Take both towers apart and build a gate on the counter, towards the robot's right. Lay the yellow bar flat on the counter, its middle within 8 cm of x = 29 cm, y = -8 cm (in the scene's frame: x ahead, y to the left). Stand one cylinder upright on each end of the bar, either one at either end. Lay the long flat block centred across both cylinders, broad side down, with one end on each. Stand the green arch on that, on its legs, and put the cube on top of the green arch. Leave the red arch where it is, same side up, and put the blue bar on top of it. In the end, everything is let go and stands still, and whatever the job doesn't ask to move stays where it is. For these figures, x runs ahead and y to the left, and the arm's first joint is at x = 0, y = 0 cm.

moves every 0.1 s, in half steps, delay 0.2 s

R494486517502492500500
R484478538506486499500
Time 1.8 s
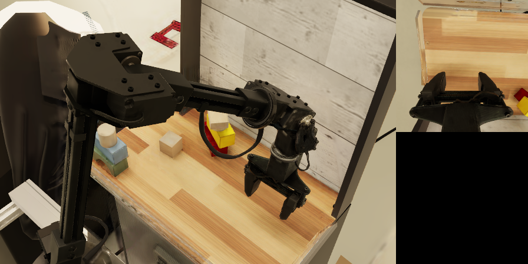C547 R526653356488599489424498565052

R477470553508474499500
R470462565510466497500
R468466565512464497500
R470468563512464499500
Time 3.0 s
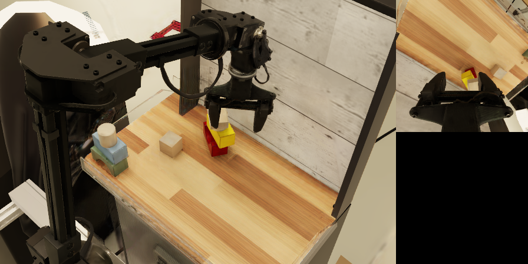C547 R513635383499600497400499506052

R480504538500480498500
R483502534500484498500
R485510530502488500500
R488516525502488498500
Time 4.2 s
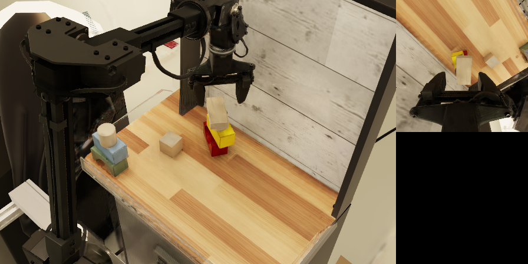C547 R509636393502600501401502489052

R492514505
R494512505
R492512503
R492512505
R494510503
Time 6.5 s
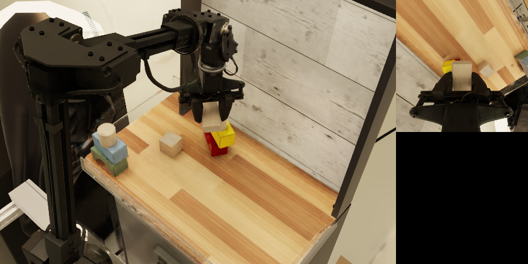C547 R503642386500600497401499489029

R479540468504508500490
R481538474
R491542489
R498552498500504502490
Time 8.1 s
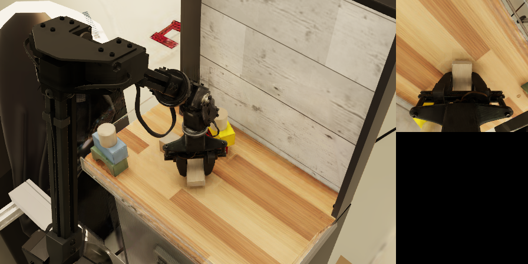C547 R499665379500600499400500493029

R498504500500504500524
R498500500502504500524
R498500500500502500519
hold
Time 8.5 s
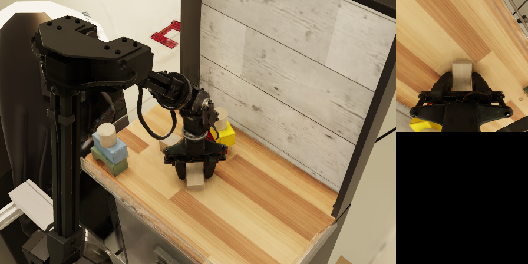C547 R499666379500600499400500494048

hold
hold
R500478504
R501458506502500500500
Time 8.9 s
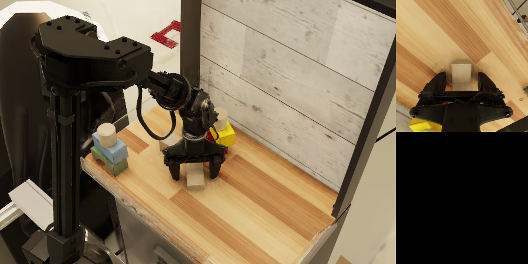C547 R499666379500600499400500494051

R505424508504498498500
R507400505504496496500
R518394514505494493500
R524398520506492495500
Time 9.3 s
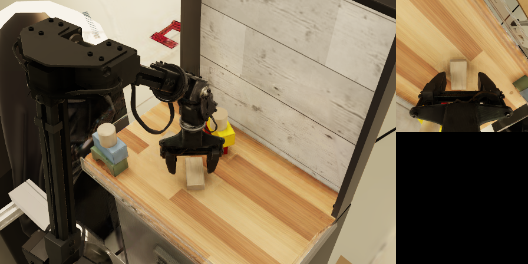C547 R498655378498600497400498494051

R534430537504482498500
R539460546502478498500
R529484529500486498500
R522498522498488500500
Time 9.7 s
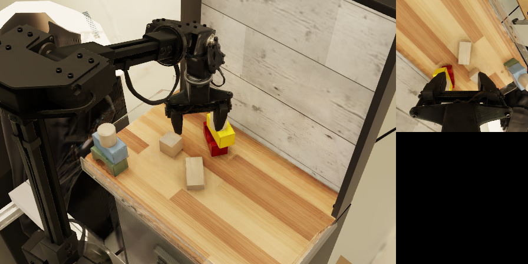C547 R502639385500600500401500483051

R525498526498486500500
R524500524500488498500
R522506516498492498500
R520506514498494500500
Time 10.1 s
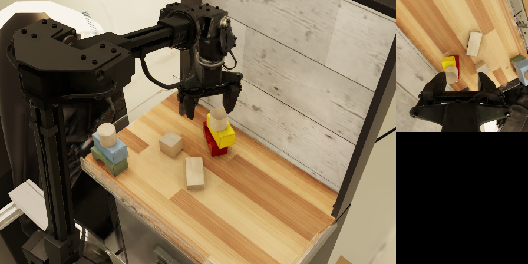C547 R505639390500600500403500475051

R517506512500494500500
R515504507
R513506507
R515508507502498496500
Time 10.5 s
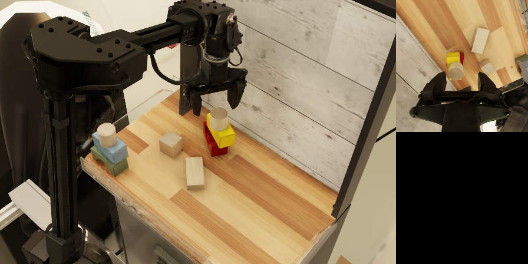C547 R507640393499600499404499472051

R515510507
R513508505
R510504503
R510500501
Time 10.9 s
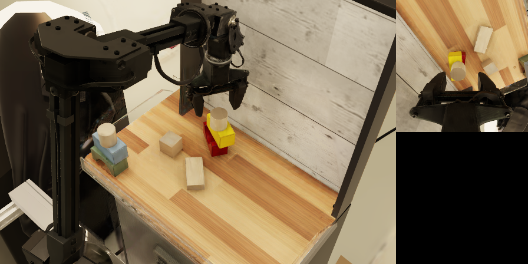C547 R508642394499600499404499471051

R508498501
R510496501
R508498499
R504500500
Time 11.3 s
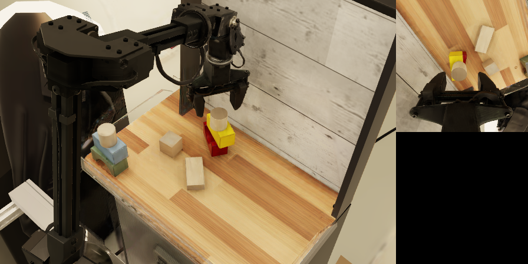C547 R508642394500600499404500471051

hold
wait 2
R500518496498498502500
R497536492
R497546492
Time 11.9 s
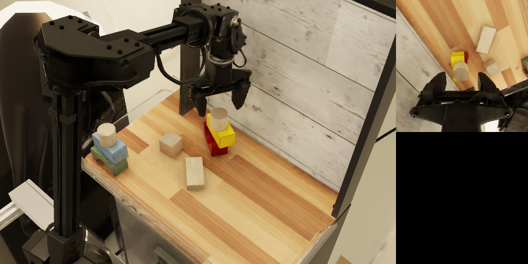C547 R509643395501600500405501470051

R495550492
R493534493494500503460
R493516493494500503460
R495506494498500502464
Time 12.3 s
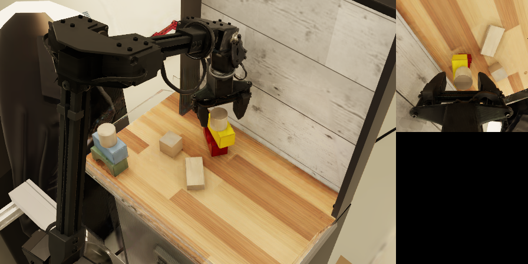C547 R510650395501600500405501470037

R496504496498500502473
R493486489498500502473
R492470479500498502473
R515464468500486500490
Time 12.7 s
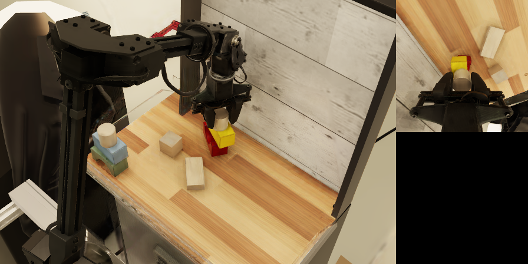C547 R510650394501600500405501469028

R541458464504478498490
R532474475502490500490
R527508471500490502490
R528534463500476504490
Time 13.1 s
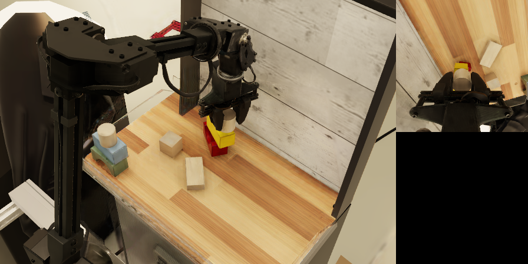C547 R515645388501600499409501460028

R519526472500488504490
R510538479498498504490
R503550490500494502490
R497542492
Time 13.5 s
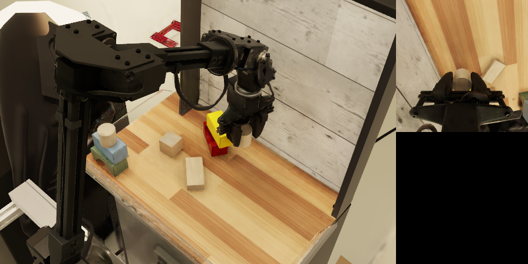C547 R520649383502600500415502448028

R495534494
R496532498
R494530497
R494526499
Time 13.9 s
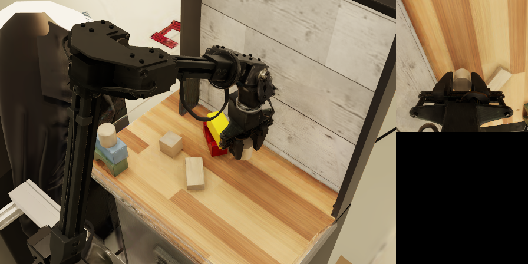C547 R520657383502600500416502446028

R496522498
R494520497
R494516497
R494516499
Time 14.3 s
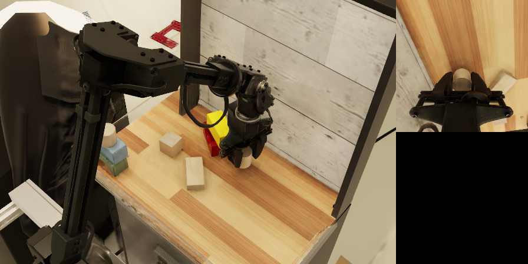C547 R520661382502600500416501446028

R496516498
R496516498
R496510498500502502525
R496506498500502504525
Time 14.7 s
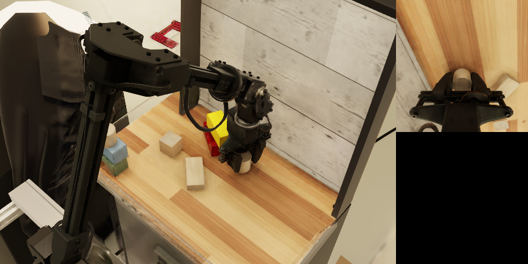C547 R520664382502600500416501446028

R496504498500502504520
R496502498
hold
R496502500
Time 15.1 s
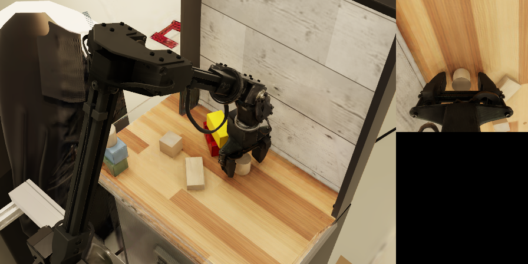C547 R520665382501600500416500446051

hold
hold
hold
R502478502502500500500
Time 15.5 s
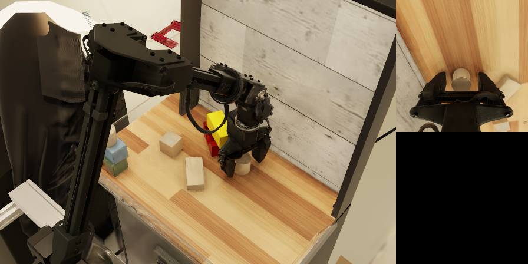C547 R520665382500600500416500447051

R503456506
R497432514502504496500
R490414523501510494500
R481420534503516494500
R470438541504518496500
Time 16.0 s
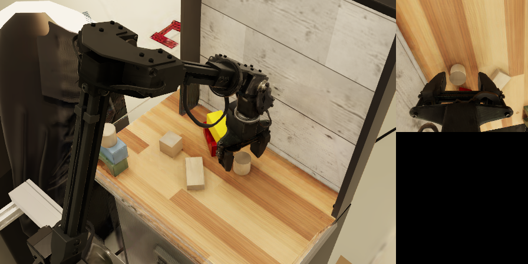C547 R518655382498600498413497451051

R467460535502516496500
R469474531502510496500
R476484521500504498500
R490494521500502496500
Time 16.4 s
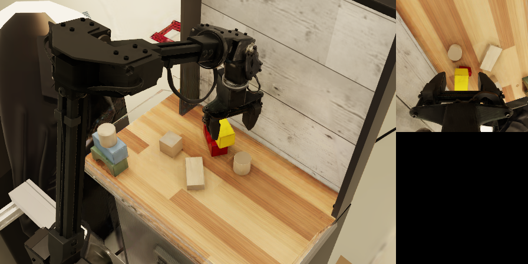C547 R512647388498600499407498463051

R496504520500504496500
R498508518
R495510515500502498500
R499504512
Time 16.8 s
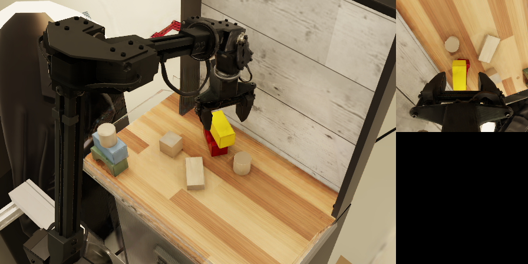C547 R511647391499600499406499465051

R501506512
R501510514
R501510514
R501506510
